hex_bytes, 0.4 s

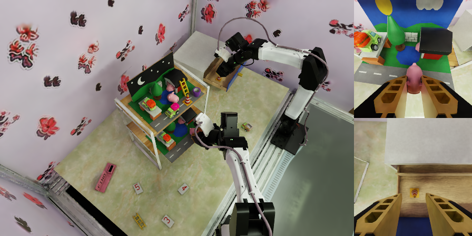R 222 868 812, -44 85 28, 53 0 85, 43. L 78 826 428, -61 62 49, 63 1 77, 21. Camera 1024, 0 86 52, 100 0 0

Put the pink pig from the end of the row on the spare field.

8008008008008008008A97F78107EE7F280881DD63
